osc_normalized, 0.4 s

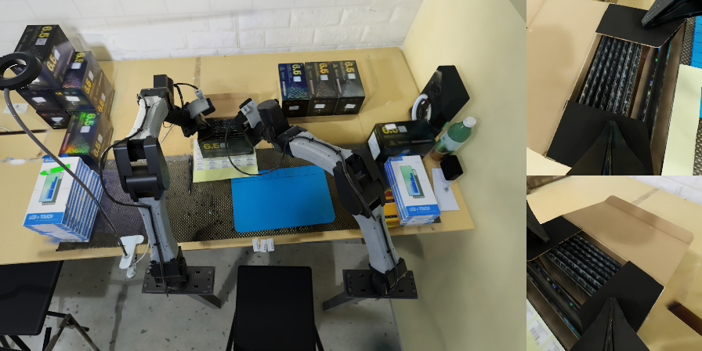R 485 120 119, 57 63 -54, 75 -66 2, 0. L 480 249 119, 25 -59 -76, -91 -42 3, 0. Camera -139 45 948, 47 1 -89, 2 -100 0

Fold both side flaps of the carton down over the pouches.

[-0.006, 0.001, -0.004, -0.003, 0.010, 0.013, 1.00, -0.003, 0.017, 0.052, -0.004, 0.005, -0.006, 1.00]
